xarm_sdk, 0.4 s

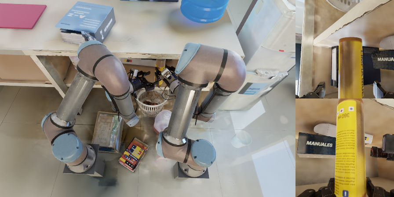R 510 -120 598, 88 45 -17, -45 89 0, 57. L 485 -83 533, 57 -81 -13, 82 57 0, 87. Camera -198 -49 1362, 53 0 -85, 3 -100 2
right.set_servo_cartesian([510.3, -120.0, 598.4, -179.4, 80.2, -152.5])
right.set_gripper_position(553)
left.set_servo_cartesian([485.4, -82.9, 532.9, -179.0, 82.8, 125.8])
left.set_gripper_position(845)

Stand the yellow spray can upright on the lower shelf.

right.set_servo_cartesian([510.3, -120.0, 598.3, -179.4, 80.2, -152.4])
right.set_gripper_position(162)
left.set_servo_cartesian([510.5, -111.9, 527.0, -178.6, 82.7, 126.4])
left.set_gripper_position(850)
